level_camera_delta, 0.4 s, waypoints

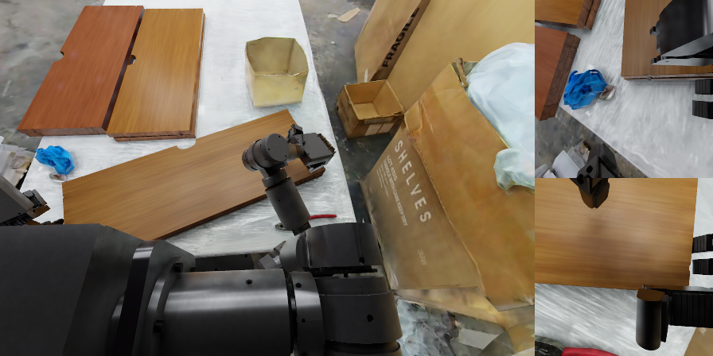R 137 681 418, -30 95 10, -95 -31 6, 124, tips -60 -29 152, -102 -169 146, -80 -192 142, -6 -90 64. L -711 644 228, -49 66 56, 66 70 -25, 123, tips -61 50 146, -93 189 127, -71 214 122, -11 105 33. Camera 758, 2 90 44, 100 -2 0

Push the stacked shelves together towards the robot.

R514505477497505502500t500500500i500500500m500500500r500500500 L505504488499500501501t500500500i500500500m500500500r500500500
